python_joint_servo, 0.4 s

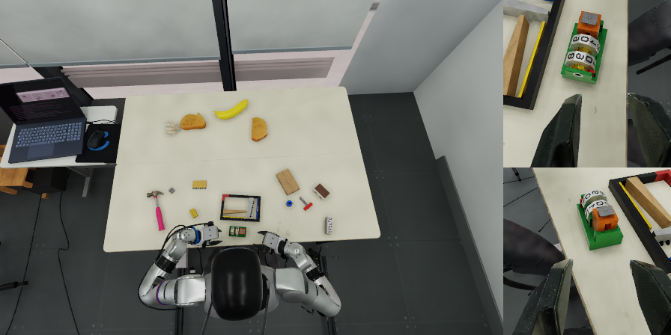R joints 23 -44 17 -28 10 7 38, 146 -64 57, 36 81 -47, 91 -41 -1, 45. L joints -4 54 -20 -31 -9 28 -62, 166 88 70, 3 -70 -71, -100 -7 3, 35. Camera 68 -35 1104, 35 -2 -94, -7 -100 0
right.servo_j([0.394, -0.767, 0.298, -0.493, 0.170, 0.116, 0.666])
right.gripper.move(0.045)
left.servo_j([-0.066, 0.939, -0.341, -0.537, -0.153, 0.497, -1.085])
left.gripper.move(0.035)

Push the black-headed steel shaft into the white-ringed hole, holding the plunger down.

left.servo_j([0.257, 1.042, -0.019, -0.467, -0.247, 0.305, -1.069])
left.gripper.move(0.036)
